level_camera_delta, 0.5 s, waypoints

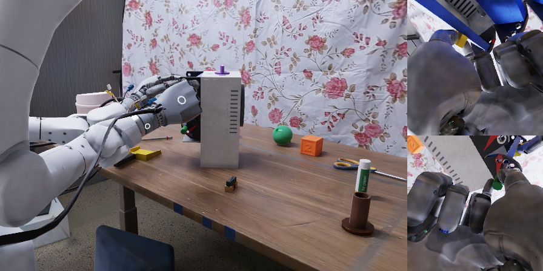R -50 159 937, 9 21 97, -98 21 5, 10, tips -52 -159 226, -52 -176 226, -25 -142 131, -7 -151 124, 12 -154 121. L -53 145 1078, 99 -10 -5, 5 0 100, 9, tips -49 156 223, -50 173 224, -20 145 129, -1 149 123, 18 154 119. Camera 394, 0 28 96, 100 0 0

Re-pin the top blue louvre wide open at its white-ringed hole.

R495484495500501500490t500500500 L498480499502501544491
